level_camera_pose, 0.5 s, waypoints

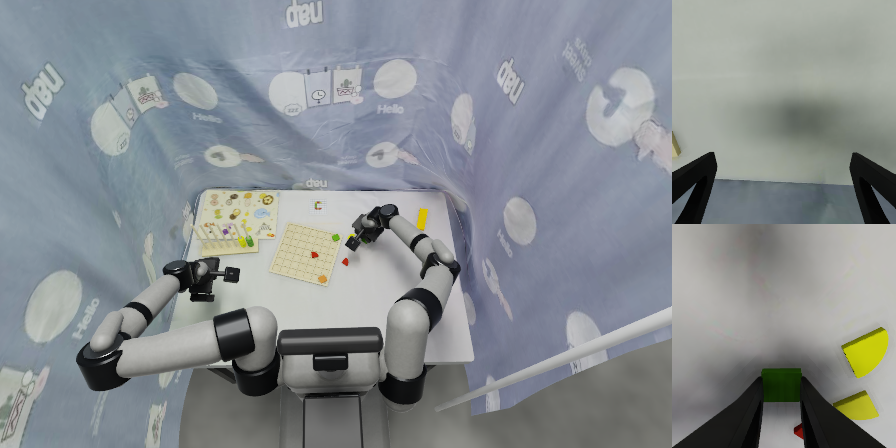R 115 1237 666, -1 100 1, -78 -1 63, 24. L -389 1109 427, 3 100 2, 1 2 -100, 89. Camera 1250, 0 86 51, 100 0 0
R529809416499600501422499563024 L403777357503600502501502400089

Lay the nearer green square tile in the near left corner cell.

R515801412498600501426498567020
